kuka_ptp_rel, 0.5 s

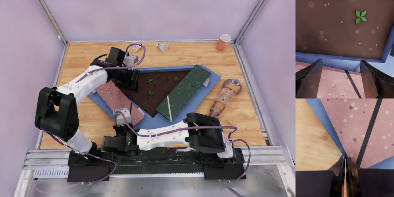R joints 88 122 85 -31 51 64, 129 151 57, 78 22 -58, 24 -97 -5, 0. L joints -23 94 68 -36 17 -2, 320 116 114, 31 -45 -84, -47 -84 28, 62. Camera -122 44 838, 46 -1 -89, -2 -100 0

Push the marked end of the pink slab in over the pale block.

R: PTP_REL {A1 -1.25, A2 -1.59, A3 -2.83, A4 2.80, A5 -0.38, A6 -1.80}
L: GRIP(61.7)
